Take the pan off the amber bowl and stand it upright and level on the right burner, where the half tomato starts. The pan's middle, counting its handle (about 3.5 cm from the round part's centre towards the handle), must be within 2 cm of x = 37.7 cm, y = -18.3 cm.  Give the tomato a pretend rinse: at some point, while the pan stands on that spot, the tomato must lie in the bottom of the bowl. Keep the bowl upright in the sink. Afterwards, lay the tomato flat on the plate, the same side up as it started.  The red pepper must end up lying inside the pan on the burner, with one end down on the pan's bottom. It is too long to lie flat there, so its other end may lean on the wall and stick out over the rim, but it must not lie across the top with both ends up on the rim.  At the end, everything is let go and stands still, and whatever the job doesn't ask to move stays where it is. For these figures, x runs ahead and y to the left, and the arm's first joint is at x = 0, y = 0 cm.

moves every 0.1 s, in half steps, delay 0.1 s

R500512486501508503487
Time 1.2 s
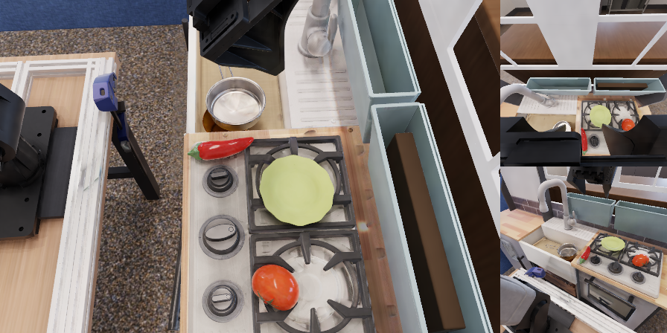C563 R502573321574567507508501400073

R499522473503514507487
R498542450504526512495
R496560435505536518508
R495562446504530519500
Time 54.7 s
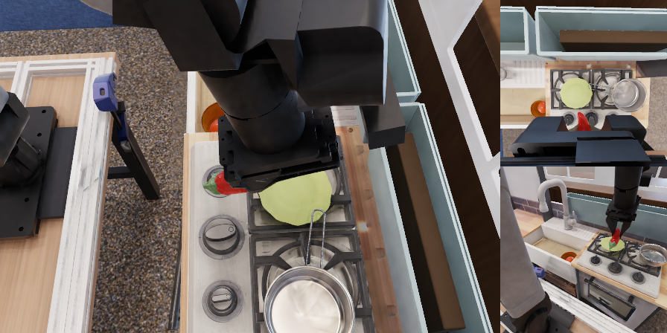C563 R498602296530595501506499400019

R569500431505494472500
R570500432505494472500
R569500431505494472500
R571500430503494471500
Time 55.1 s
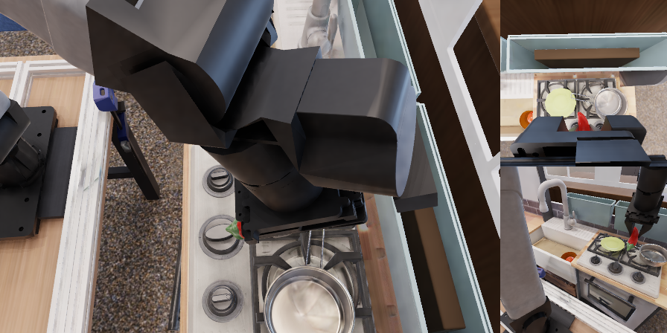C563 R504601284541591501504500400019

R569498431504494469500
R566518434503494471500
R561534442502494475500
R553544454502494479500
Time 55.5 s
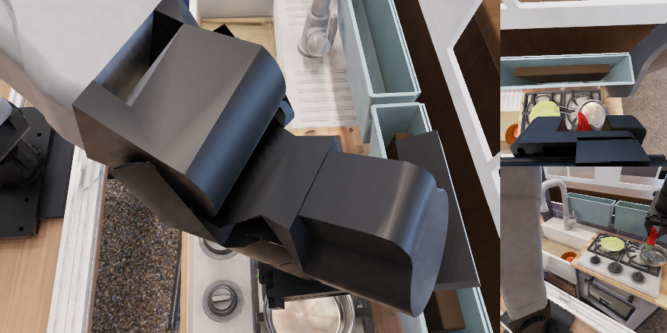C563 R512601272552585501502500400019

R540552474503494485500
R528552490502494489500
R517554500504494493500
R512552503504494498500
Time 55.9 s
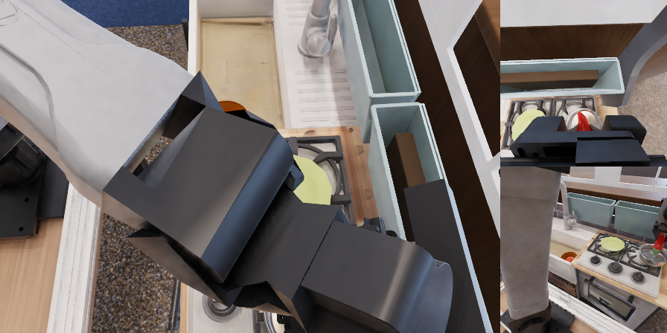C563 R516606266557582501503499400019

R508550503504494498500
R505546503
R502544504
R502540504
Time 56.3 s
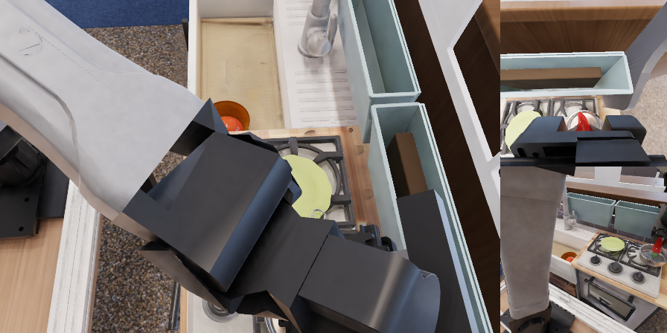C563 R516610266558581502504500400019

R502540504
R502542504
R502540504
R501536506
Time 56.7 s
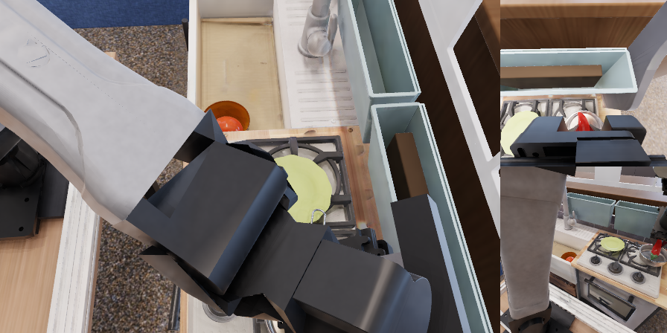C563 R517612266559581502504499400019

R501532506
R501528506
R500528507
R498528506
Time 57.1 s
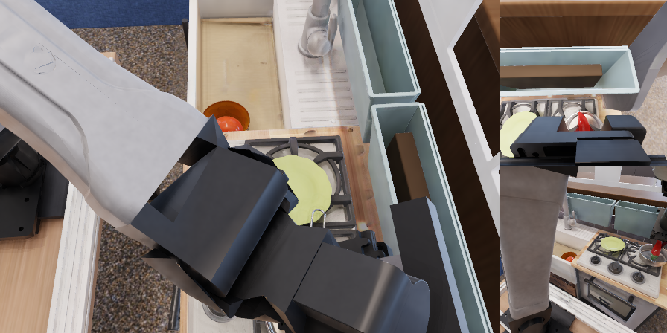C563 R517613266559581502504499400019

R498526506
R499516504
R501506503
R499506502
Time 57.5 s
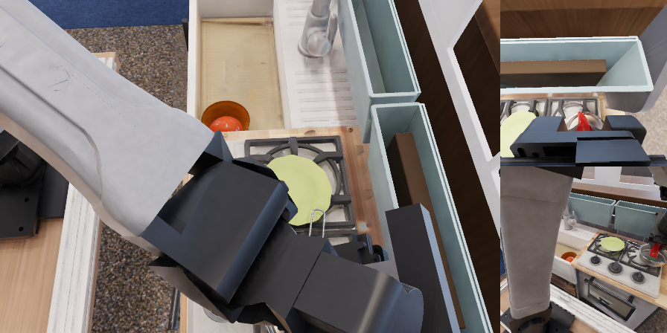C563 R517616267559581504505501400019

R499506502
R499504502
R499504502
R497504501
R497504501
R499504502
R497504501
R497504501
R497504501
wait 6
R497502501501500503521
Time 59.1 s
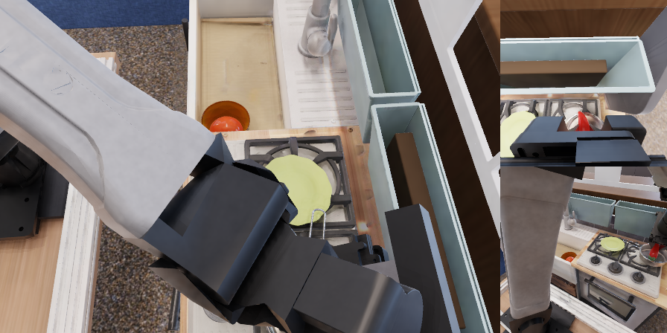C563 R517616267559581504505501400019

R497502501501500503521
R497498501500502500514
R500488500
R504480498
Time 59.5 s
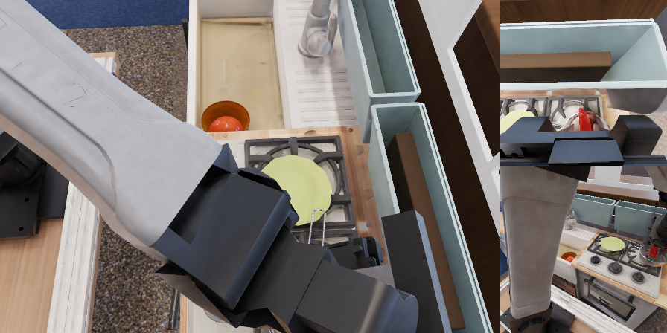C563 R516619267557582505506503400039

R508476496496502495500
R509476494496500495500
R509476494496500495500
R502454494496500495500
R496434495496500495500
R483414515497500498508
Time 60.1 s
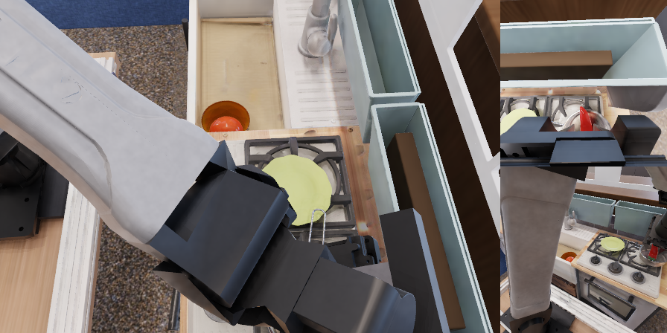C563 R515617268557582505506503400038

R469408535497500501508
R462442564499500504505
R463480584500500510500
R464516599503500514500
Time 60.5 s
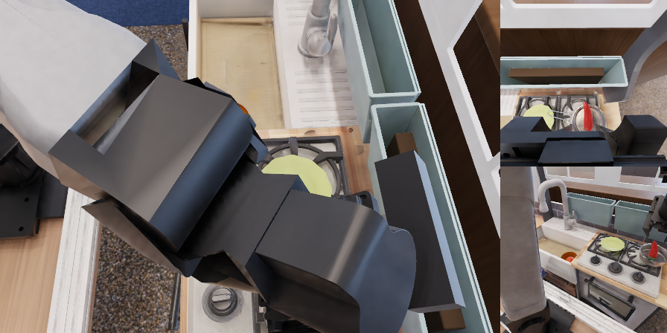C563 R512602271560580502505498400047

R466536579506502516500
R465536570504506515500
R468526568500506510500
R467520577499506509500
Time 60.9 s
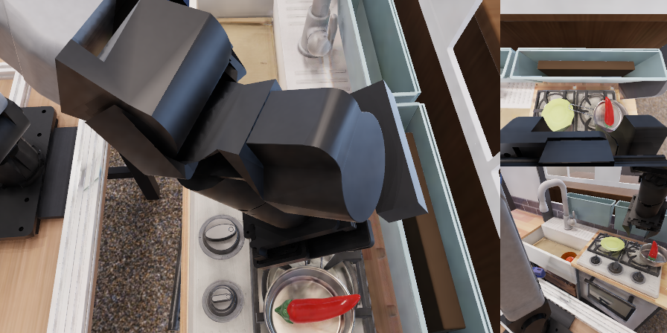C563 R508604285556583504507500400047

R482512565499504504500
R485512562499504504500
R481518564498506506500
R474522574497508508500
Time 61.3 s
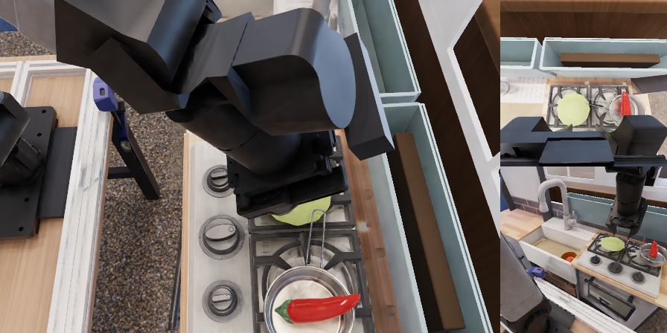C563 R504605296553585503507499400047

R481518564498506506500
R482516563499506504500
R479518563497508505500
R472520573498508506500
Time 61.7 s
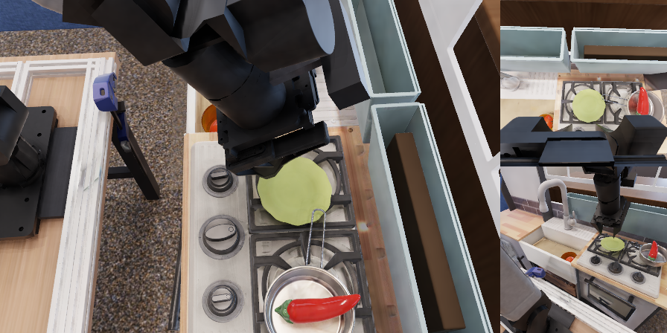C563 R501606307551586503508499400047

R479518563498506506500
R478518560498508506500
R473520561497508508500
R465524573496508509500
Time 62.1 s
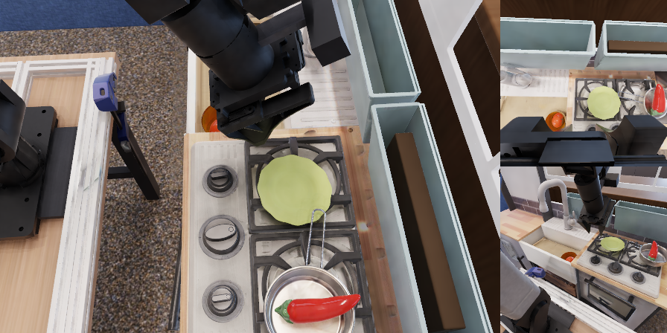C563 R498607319550587501508497400047

R469522561499506509500
R467528555499508509500
R467536555498510511500
R462544566495508511500
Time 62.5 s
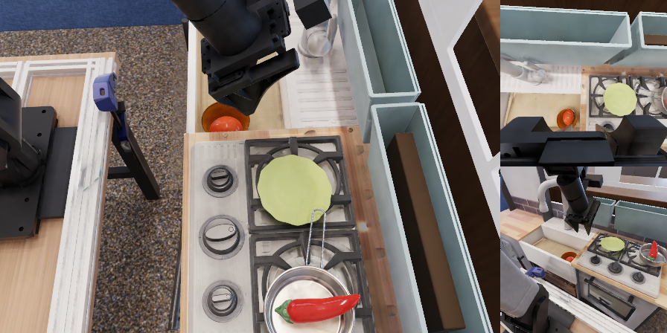C563 R495608330549587501509497400047

R469542556497506512500
R471566539497508512500
R475586526495510511500
R475598526493508510500
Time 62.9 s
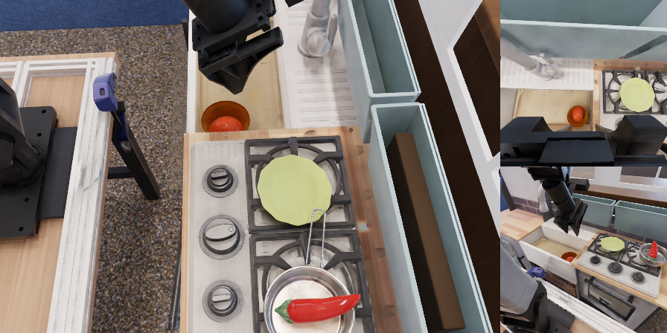C563 R491612340546589500508496400047

R485578529496504507500
R499566523
R507556514
R507558512
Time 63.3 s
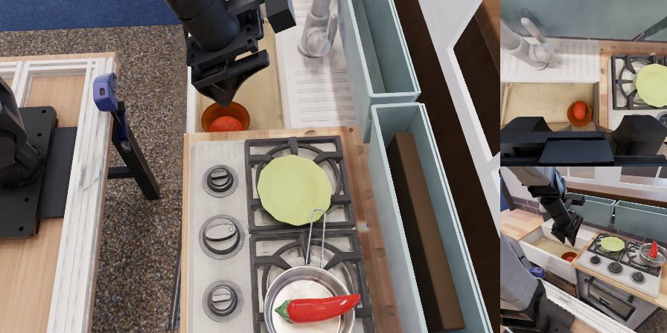C563 R487623343542591497506494400047

R500558510
R500550510
R502538508
R502534508
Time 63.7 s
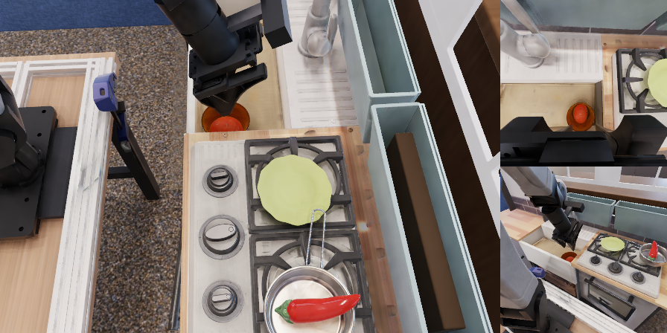C563 R487629344543590497505494400047

R500534507
R497538508498500503500
R494540506
R494540506
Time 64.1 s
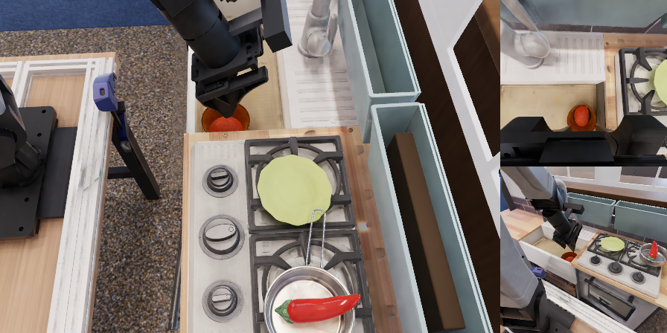C563 R488632344544590497505494400047

R492532504
R493526503
R493522503
R493522503
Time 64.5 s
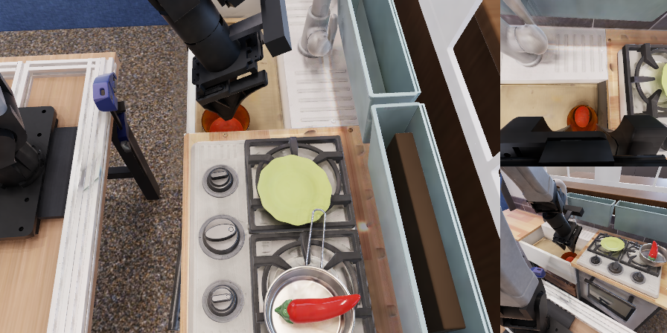C563 R487633345543590497505494400047

R493522503
R492522502
R493518500
R496510499
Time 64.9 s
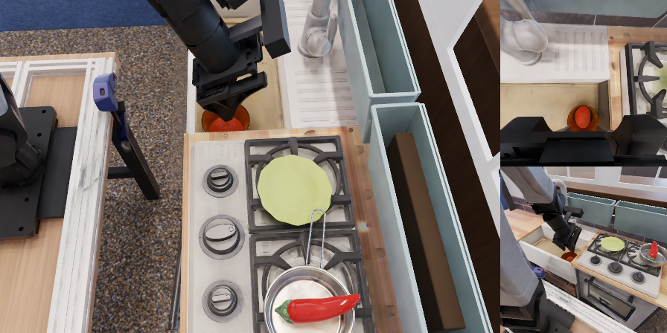C563 R487635345543590496505494400047

hold
hold
hold
hold
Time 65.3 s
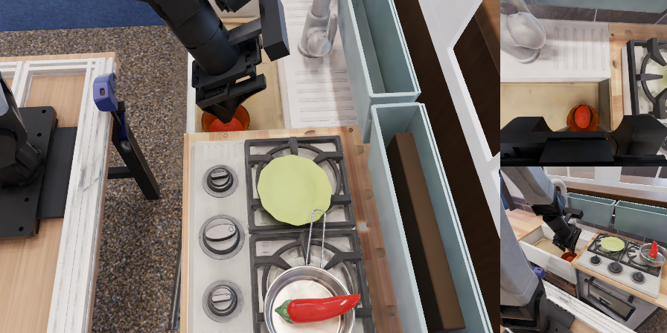C563 R487636345542590496505493400047

hold
R498514499500500510500
R498526499500500517500
R499542502500500524500
R502546504503500528500
